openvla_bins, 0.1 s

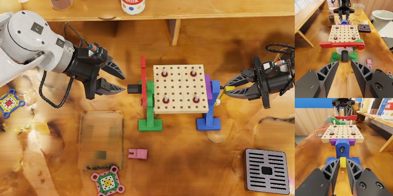R 234 -22 754, -86 23 45, -2 -91 42, 14. L -70 -39 701, 69 29 66, 2 90 -43, 43. Camera 784, 0 -42 -91

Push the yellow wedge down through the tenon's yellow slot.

127 128 128 128 128 128 0 128 128 128 128 128 128 122
